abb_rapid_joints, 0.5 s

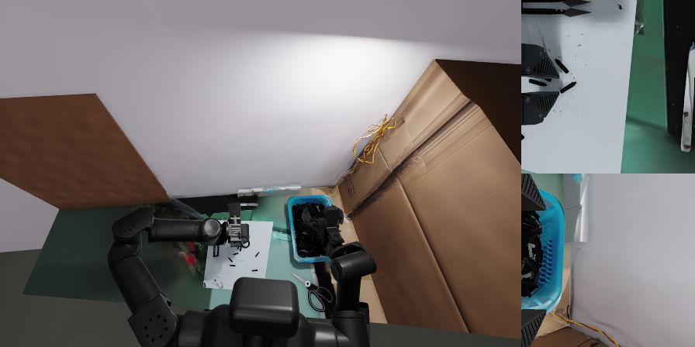R joints 2 -14 -8 -145 -32 83 -10, 484 -231 145, 79 13 -60, 17 -99 1, 108. L joints -85 48 -109 -125 158 -1 73, 333 97 41, 0 0 -100, 14 -99 0, 17. Camera 71 12 1225, 46 2 -89, 7 -100 2
T_ROB_R: MoveAbsJ [2.1,-14.4,-8.3,-144.8,-32.5,83.1,-10.4], vmax, fine, tool0;
T_ROB_R: g_MoveTo 107.8;
T_ROB_L: MoveAbsJ [-85.3,47.6,-108.8,-124.9,157.6,-1.1,73.3], vmax, fine, tool0;
T_ROB_L: g_MoveTo 16.5;

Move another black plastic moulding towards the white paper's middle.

T_ROB_L: MoveAbsJ [-78.2,43.9,-106.8,-124.1,158.7,-26.8,74.0], vmax, fine, tool0;
T_ROB_L: g_MoveTo 17.0;
